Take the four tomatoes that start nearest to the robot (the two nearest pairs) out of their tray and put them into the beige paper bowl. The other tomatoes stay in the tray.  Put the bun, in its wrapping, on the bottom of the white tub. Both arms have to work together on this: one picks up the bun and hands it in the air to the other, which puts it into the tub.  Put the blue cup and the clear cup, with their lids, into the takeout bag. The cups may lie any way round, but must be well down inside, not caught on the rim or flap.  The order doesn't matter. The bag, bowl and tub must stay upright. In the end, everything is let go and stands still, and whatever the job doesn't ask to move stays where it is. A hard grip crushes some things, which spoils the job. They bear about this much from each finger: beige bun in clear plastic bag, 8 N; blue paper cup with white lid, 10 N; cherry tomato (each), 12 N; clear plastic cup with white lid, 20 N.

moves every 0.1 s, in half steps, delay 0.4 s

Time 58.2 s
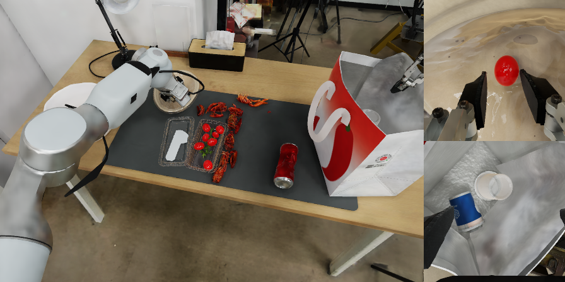C553 R608606375503594533567473569098e578541264 L463681441509586551437545436032e425597320

L517418466494486491500
L520432469494488493500
L519444451490482490500
L521434434487476486500e455472491
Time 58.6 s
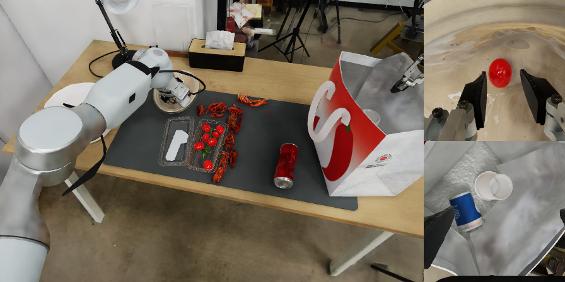C553 R608606375503594533567473569098e578541264 L463679438507587549441543432032e423596319

L525442432487478484500e453480489
L533460434489480484500
L527480431489482488500
L527488431488486490500
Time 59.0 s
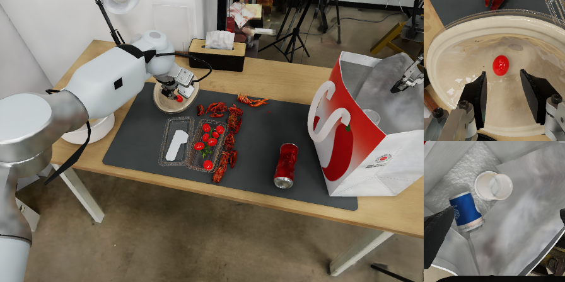C553 R608606375503594533567473569098e578541264 L465666429507590544454542422032e416587318

L529496431489490494500
L527498431491492496500
L526504429489492496500
L527506431489492496500
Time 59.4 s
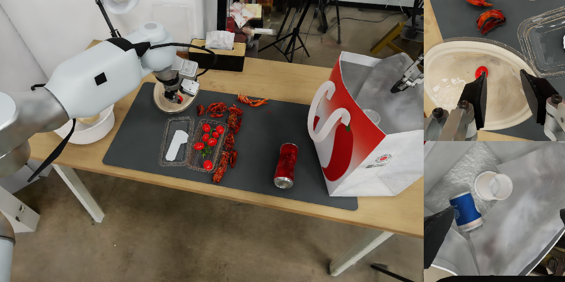C553 R608606375503594533567473569098e578541264 L469660415509592537472538412032e408584316

L529508431489494498500
L525508434490496500500
L521506445492496500500
L516502460
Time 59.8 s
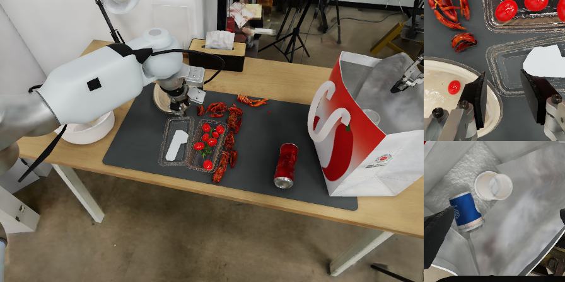C553 R608606375503594533567473569098e578541264 L474661401509595530480531407032e404584315

L512502467496498499500
L510504471
L506502480498498500500
L503500485
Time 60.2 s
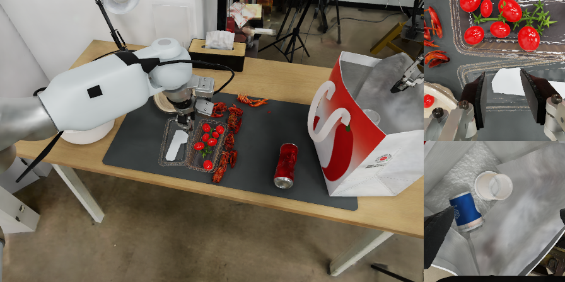C553 R608606375503594533567473569098e578541264 L479663389509597524484525405032e403583315

L502500489498500502500
L501500487
L505502487e513468495
L504500489500498502500e513464495
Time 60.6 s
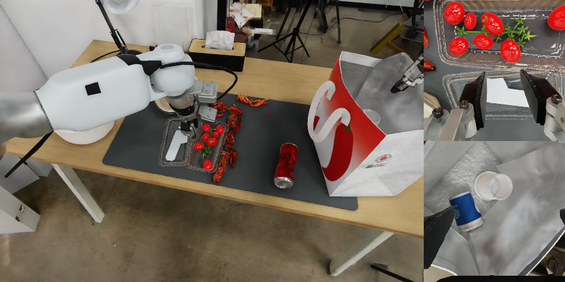C553 R608606375503594533567473569098e578541264 L481665383510597521486522404032e404577314

L500498490
L499498496
hold
hold
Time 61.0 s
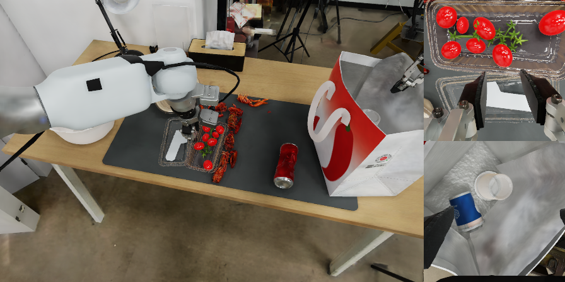C553 R608606375503594533567473569098e578541264 L482665380510598520486521403032e405572313

hold
hold
L504524507
L507550513
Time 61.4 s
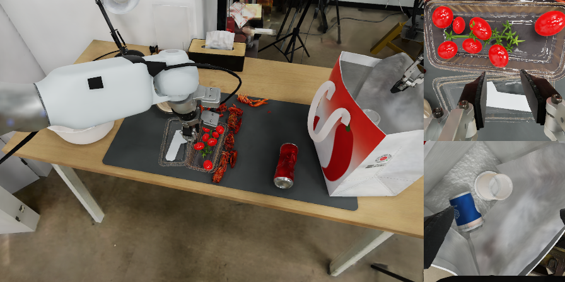C553 R608606375503594533567473569098e578541264 L482665379509598520487521403032e407570313

L505574513
L503578516e530528514
L500560512e529512510
L496540511498500502495
L498528511498500500495
L497520505500500500495
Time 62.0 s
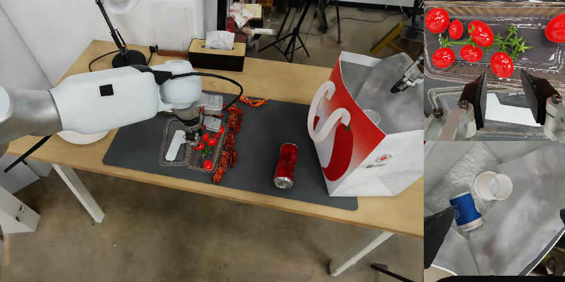C553 R608606375503594533567473569098e578541264 L484675382509597520486521403032e409574315

L496510501500500500495
L498504500500500500495e504494499
L496504501498498500495
L496502501500500502495
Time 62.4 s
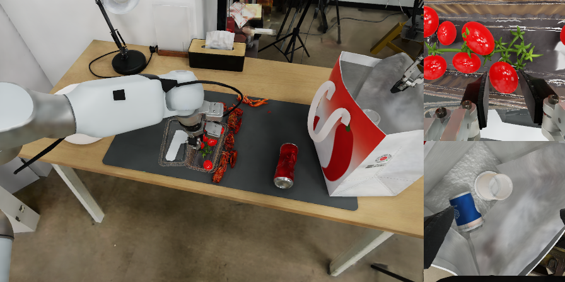C553 R608606375503594533567473569098e578541264 L484682384509598520486521403029e413576316

L496502501500500500495
L498502500500500500495
L498502500500498500495
L500502500500500500495
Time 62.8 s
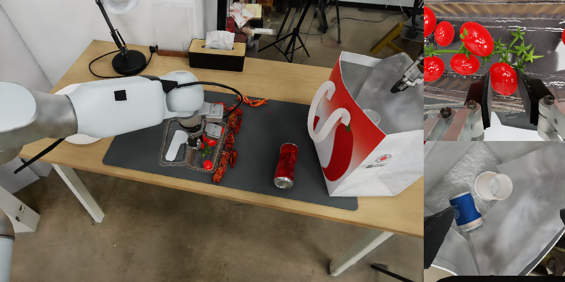C553 R608606375503594533567473569098e578541264 L484683384509598520486521403024e414576316

L500502500500500500508
L500478498
L497456496
L499428496
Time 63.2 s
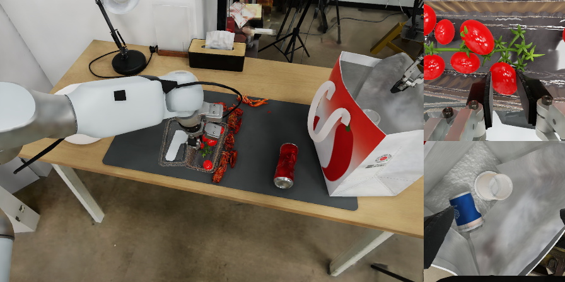C553 R608606375503594533567473569098e578541264 L484683384509598520486521403022e413576316

L499418496e498438482
L502446498e503454487
L498478502
hold
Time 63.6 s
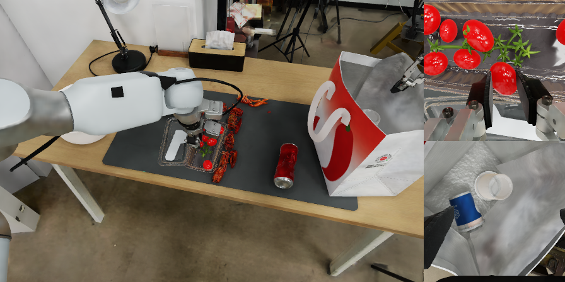C553 R608606375503594533567473569098e578541264 L483678383508598519486520403022e413573315

L504500497
L504498499
hold
hold
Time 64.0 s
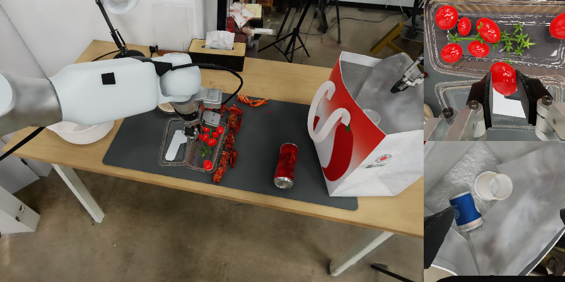C553 R608606375503594533567473569098e578541264 L483670383509598520487521403022e413566313

hold
L489488527505506503500
L480476553510514508500
L471470567512514510500
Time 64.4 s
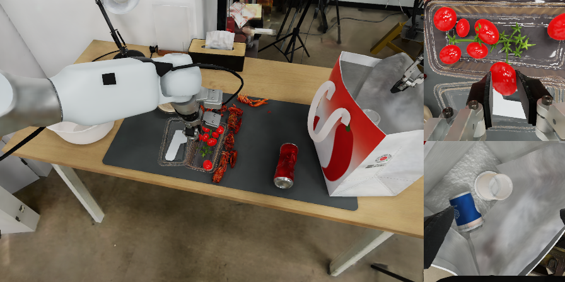C553 R608606375503594533567473569098e578541264 L483670383509598520486521403022e413566313

L471472569514512509500
L469474570514512509500
L471474565512514510500e520490500
L471476567514514509500e518494500
L470478572515514511500
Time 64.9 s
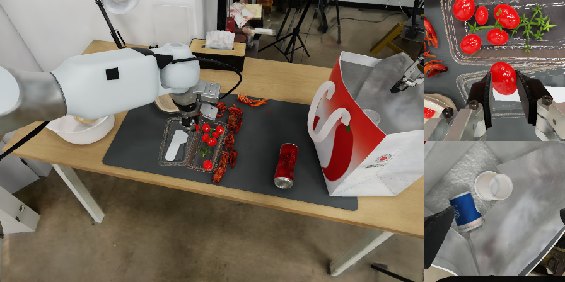C553 R608606375503594533567473569098e578541264 L480666392506597525476526406022e416564313

L470484572514514509500
L471490569514514509500
L469502570514514509500
L473506569514514509500
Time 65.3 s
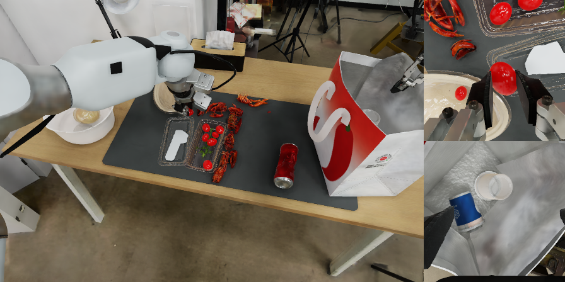C553 R608606375503594533567473569098e578541264 L475661405503594533464532413022e419563313

L473516569514514509500e505542515
L473522569514514507500e503548516
L478532564511514504500
L474532564513514505500
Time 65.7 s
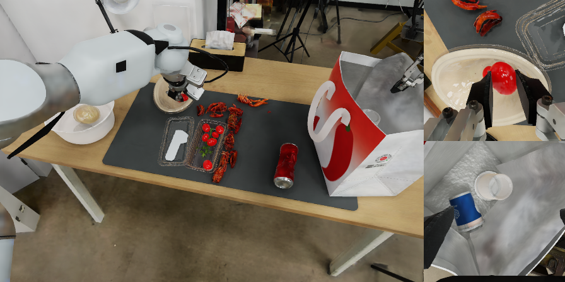C553 R608606375503594533567473569098e578541264 L470659419501591542451538421022e422566315

L478538562513516505500
L477544556511516506500
L476550552511516504500
L480554549511516502500
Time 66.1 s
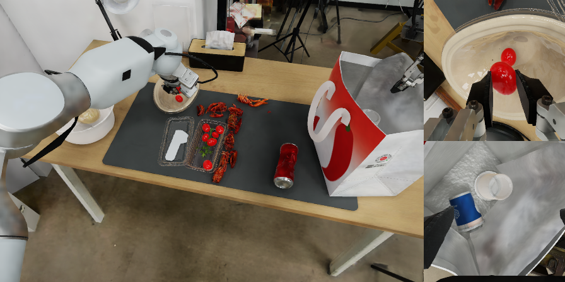C553 R608606375503594533567473569098e578541264 L466663432502586551441542431022e424574317

L481552537508512500500
L483548528506508501500e509564504
L489526517502504502519e504542501
L497512507500500498519
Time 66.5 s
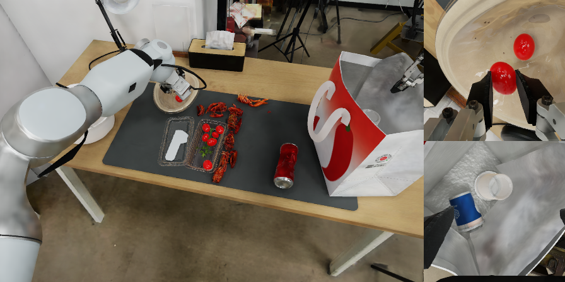C553 R608606375503594533567473569098e578541264 L464671443507582557431546444022e427584319

L501498504502498498514
hold
hold
hold
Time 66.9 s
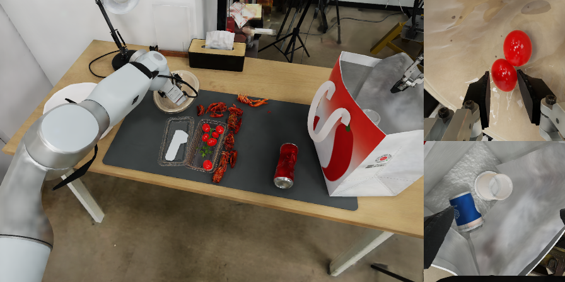C553 R608606375503594533567473569098e578541264 L462679447510580559428547449031e428593320

hold
L501470477493504504500
L509440453485508507500
L524418440486510509500
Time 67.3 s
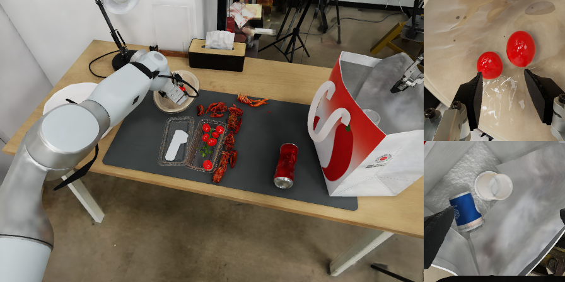C553 R608606375503594533567473569098e578541264 L462679447510580559428547449040e428592320

L536428427484510510500
L542452426484510510500
L538464435487508507500
L536478437487506507500e491476494
L536482435487504507500e493482495
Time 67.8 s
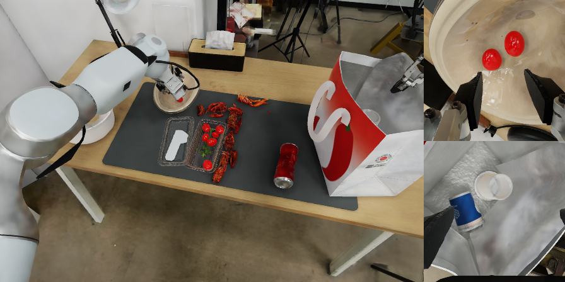C553 R608606375503594533567473569098e578541264 L463668438508586551424538448040e424582319

L542488436489504506500
L542490436489504506500
L544496434489504506500
L544500436489504506500
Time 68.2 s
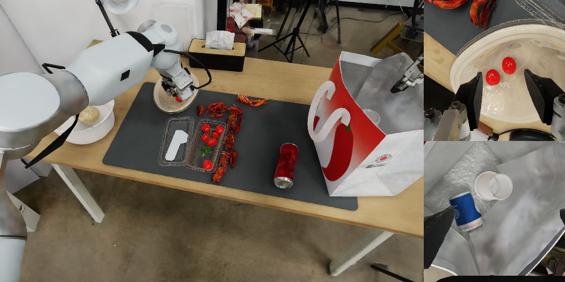C553 R608606375503594533567473569098e578541264 L470661425505591542420529448040e423573317

L544504434489504506500
L544506436491504506500e504502501
L544510434491504506500e502506502
L545518431488504502500
